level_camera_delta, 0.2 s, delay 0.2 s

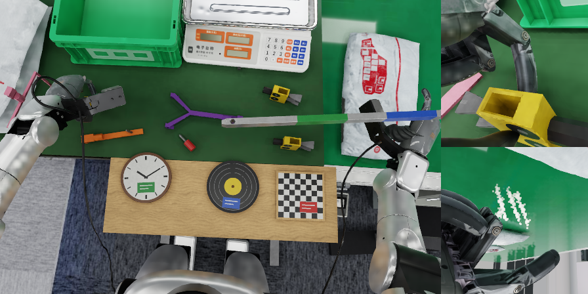R 449 834 276, 10 78 62, 74 -47 48, 104, tips 84 84 130, 71 184 127, 26 100 80, 22 99 84, 8 124 87. L -323 872 301, 17 98 2, 11 0 -99, 19, tips 39 -135 108, 22 -134 145, -11 -109 87, -17 -112 85, -26 -133 88. Camera 908, 0 98 20, 100 0 0

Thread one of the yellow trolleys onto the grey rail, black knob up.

L500477500500500499481
